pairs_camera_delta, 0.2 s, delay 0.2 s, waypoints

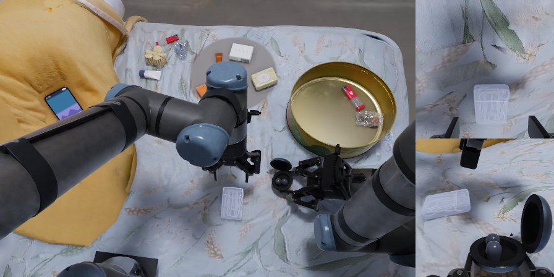R 213 121 770, -75 8 66, 26 -88 40, 52. L 61 102 726, 9 69 72, 98 5 -17, 76. Camera 802, -6 -42 -90

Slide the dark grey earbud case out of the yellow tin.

R: position x=+0 y=+0 z=-3 rotation rx=-0.1 ry=+0.0 rz=+0.0 grip=-39 | L: position x=+0 y=+0 z=+0 rotation rx=-0.2 ry=+0.2 rz=-0.1 grip=+1
